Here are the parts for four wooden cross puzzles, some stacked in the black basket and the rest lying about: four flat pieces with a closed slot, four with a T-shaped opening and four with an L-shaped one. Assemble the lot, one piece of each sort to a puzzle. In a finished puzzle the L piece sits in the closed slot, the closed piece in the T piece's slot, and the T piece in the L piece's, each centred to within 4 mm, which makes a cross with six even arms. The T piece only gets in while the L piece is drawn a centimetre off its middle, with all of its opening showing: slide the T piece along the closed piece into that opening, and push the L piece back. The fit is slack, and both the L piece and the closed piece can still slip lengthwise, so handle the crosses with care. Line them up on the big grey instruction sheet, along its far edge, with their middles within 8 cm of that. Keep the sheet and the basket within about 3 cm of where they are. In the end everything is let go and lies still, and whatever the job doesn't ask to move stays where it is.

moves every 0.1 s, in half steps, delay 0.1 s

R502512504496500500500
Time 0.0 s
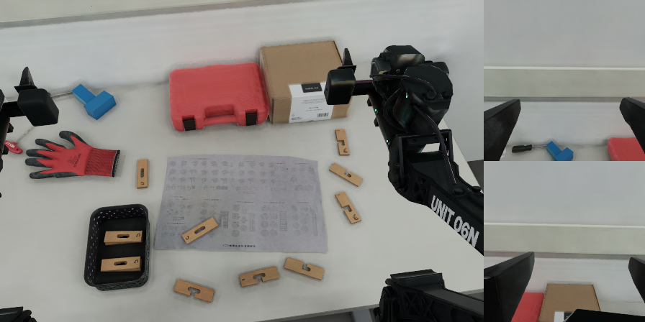C556 R558615387492498600600501508080 L405613374488498599599497512080

R505522509492502499500
R509542515486502499500
R510556521482502496500
R512566525480502496489
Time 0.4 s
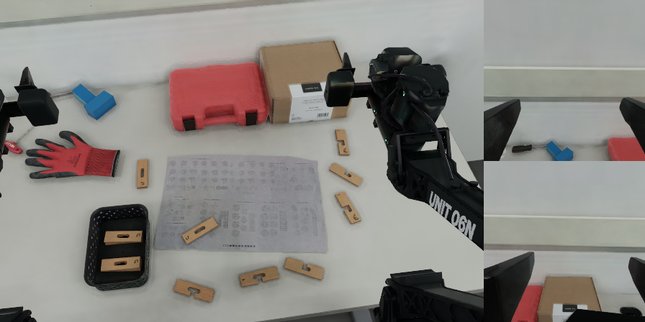C556 R559620389494504600600501506080 L405613374488498599599497512080

R512570525478502496489
R512574525476502498492
R508546517484502498500
R508546517486500499488
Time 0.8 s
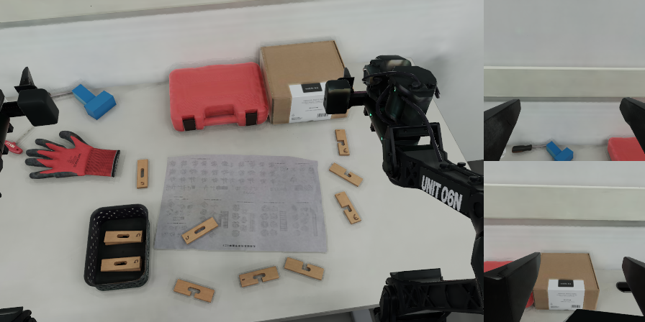C556 R561632394495517598600500505070 L405613374488498599599497512080

R510560521482502498489
R512574525476502498493
R508552519484502498500
R510552519484500498488
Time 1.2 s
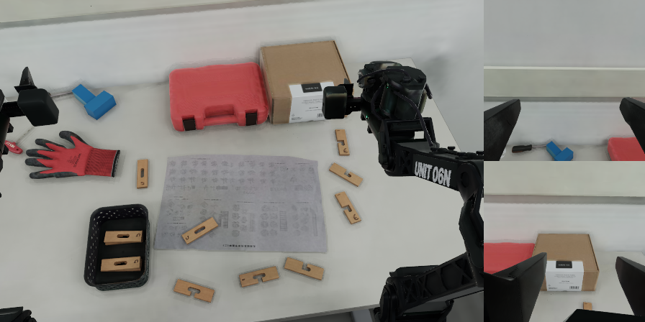C556 R563644398497531595600499504059 L405613374488498599599497512080

R512562521480502498488
R514572525476502498493
R506550517484500498500
R508550517484500498500
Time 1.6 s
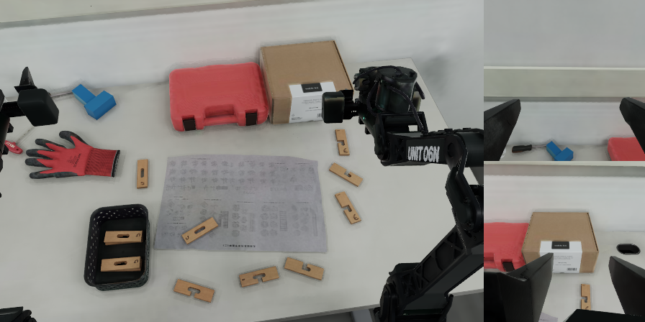C556 R565654401498541591600498503047 L405613374488498599599497512080

R510562521480502500500
R512572525476502500500
R510552517484502498500
R508550517484502498500
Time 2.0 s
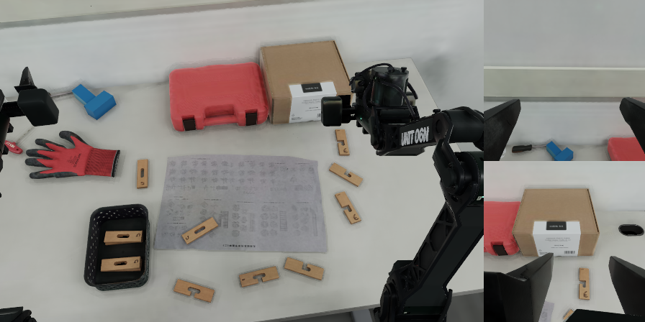C556 R567667406499554584600498502047 L405613374488498599599497512080

R510562521480502500500
R512572523476502500500
R509552515484500500500
R510552517484500498500
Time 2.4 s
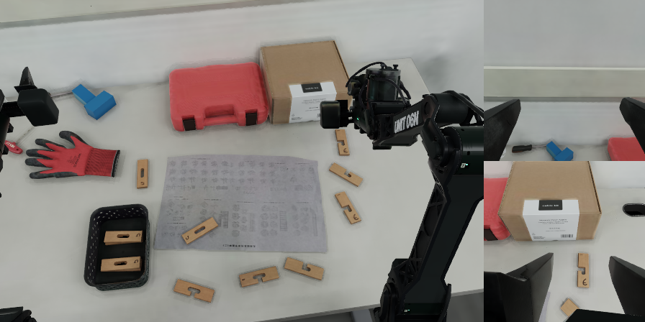C556 R569678410501564577600498501047 L405613374488498599599497512080

R512562521480502500500
R512572523476502500500
R511550515484502500500
R508550517484502500500
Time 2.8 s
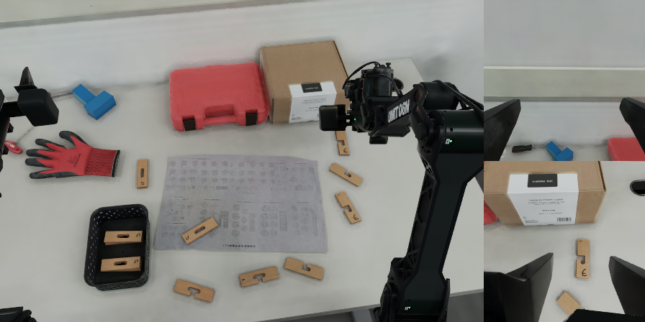C556 R571689413501573569600497501047 L405613374488498599599497512080

R510562521480502500500
R514572523478502500500
R511552515484500500500
R510548517484502502500
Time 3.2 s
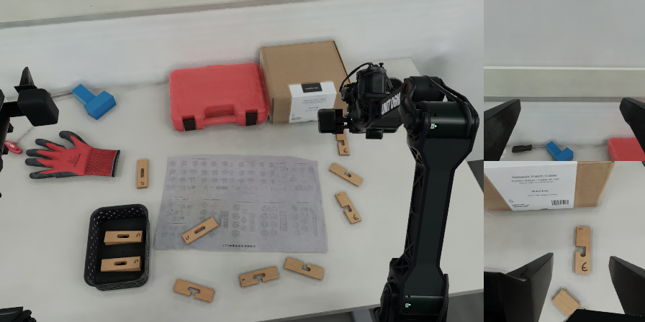C556 R573701417502582558600498500047 L405613374488498599599497512080

R510562519480502502500
R510568521478502502500
R509552515484502500500
R509540513488502501500
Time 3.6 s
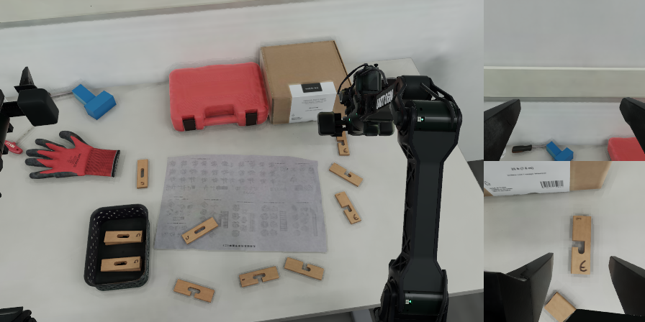C556 R575713421502588547600498499047 L405613374488498599599497512080

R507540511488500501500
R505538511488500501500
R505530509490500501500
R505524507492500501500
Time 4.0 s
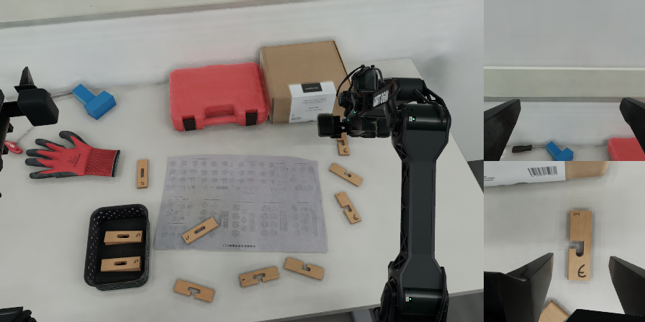C556 R576720424502592540600499498047 L405613374488498599599497512080

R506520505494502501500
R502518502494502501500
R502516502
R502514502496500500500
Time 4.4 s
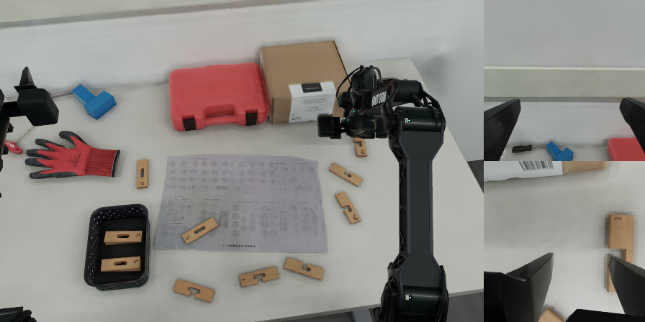C556 R577723425502593536600499498047 L405613374488498599599497512080

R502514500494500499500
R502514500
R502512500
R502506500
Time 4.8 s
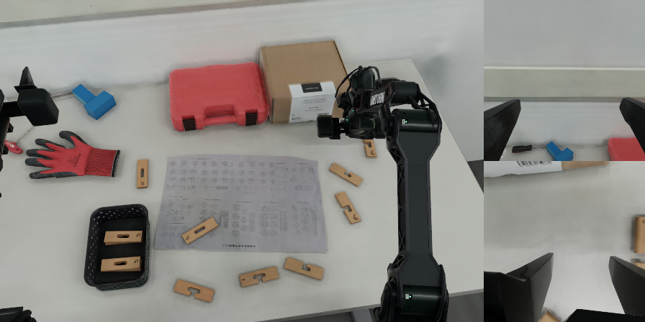C556 R577725425502594534600499498047 L405613374488498599599497512080

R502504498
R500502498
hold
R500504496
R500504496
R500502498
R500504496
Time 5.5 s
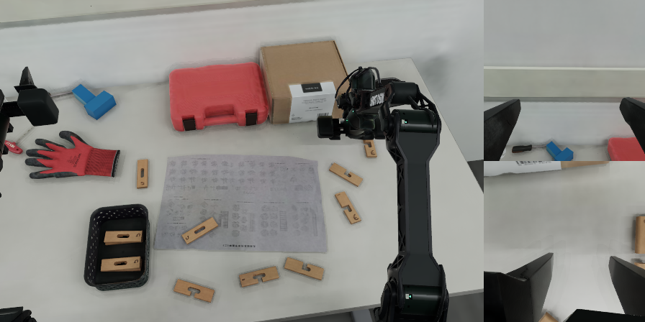C556 R577726425502594534600499498047 L405613374488498599599497512080

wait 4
R514500497
R529500495
R547498491
R551498489498500502500
R541498492
